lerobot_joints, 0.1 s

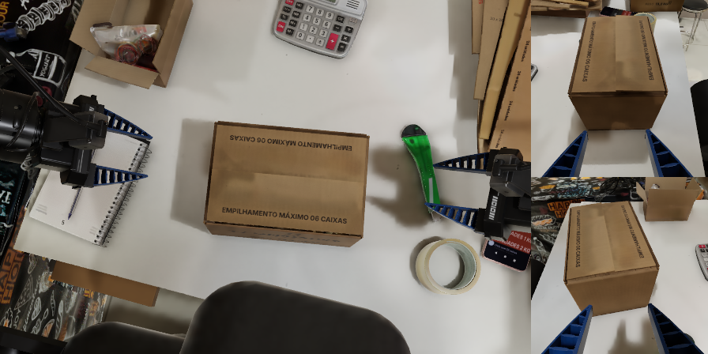R joints -35 -77 43 -83 38 -67 -9, 354 -196 213, 0 85 -52, 100 -1 -1, 52. L joints 1 69 -3 -103 -55 -68 -4, 296 221 214, 13 -84 -52, -99 -16 0, 52. Camera 135 -1 1122, 19 5 -98, 24 -97 0
{"right_j1.pos": -35.5, "right_j2.pos": -76.7, "right_j3.pos": 42.8, "right_j4.pos": -83.4, "right_j5.pos": 37.8, "right_j6.pos": -67.5, "right_j7.pos": -8.7, "right_grip.pos": 52, "left_j1.pos": 0.8, "left_j2.pos": 68.6, "left_j3.pos": -3.4, "left_j4.pos": -102.6, "left_j5.pos": -54.6, "left_j6.pos": -68.5, "left_j7.pos": -4.1, "left_grip.pos": 51}

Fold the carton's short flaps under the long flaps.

{"right_j1.pos": -35.1, "right_j2.pos": -76.4, "right_j3.pos": 39.4, "right_j4.pos": -79.9, "right_j5.pos": 39.0, "right_j6.pos": -71.2, "right_j7.pos": -8.5, "right_grip.pos": 59, "left_j1.pos": 3.1, "left_j2.pos": 70.3, "left_j3.pos": -0.5, "left_j4.pos": -101.0, "left_j5.pos": -52.6, "left_j6.pos": -71.0, "left_j7.pos": -2.2, "left_grip.pos": 60}
